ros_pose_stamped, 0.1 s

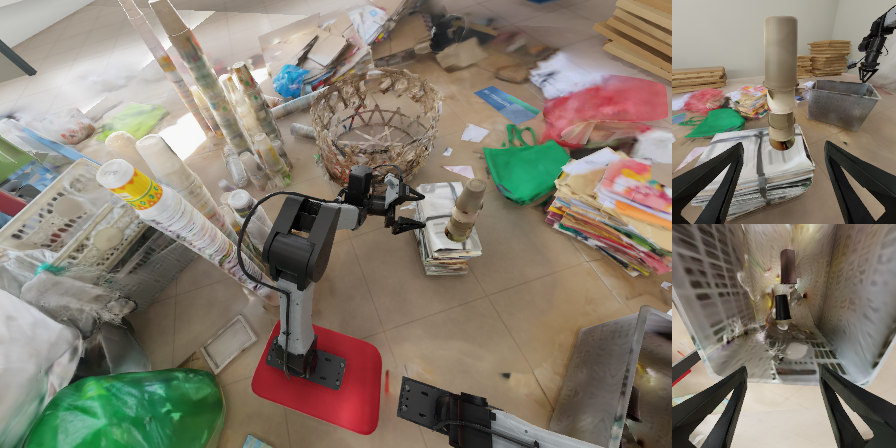R 40 -611 302, 0 6 -100, -33 -94 -5, 77. L 433 -34 358, 14 -98 -13, -99 -14 1, 87. Camera 42 0 948, 44 26 -86, 29 -95 -14
right_pose: {position: {x: 0.0396, y: -0.6110, z: 0.3016}, orientation: {x: -0.986, y: 0.165, z: 0.005, w: 0.027}}
right_gripper: {position: 0.0773}
left_pose: {position: {x: 0.4330, y: -0.0340, z: 0.3577}, orientation: {x: 0.569, y: -0.489, z: 0.498, w: 0.435}}
left_gripper: {position: 0.0872}

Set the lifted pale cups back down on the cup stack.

right_pose: {position: {x: 0.0409, y: -0.6142, z: 0.3235}, orientation: {x: -0.986, y: 0.165, z: 0.004, w: 0.006}}
right_gripper: {position: 0.0781}
left_pose: {position: {x: 0.4329, y: -0.0339, z: 0.3578}, orientation: {x: 0.570, y: -0.489, z: 0.497, w: 0.435}}
left_gripper: {position: 0.0878}
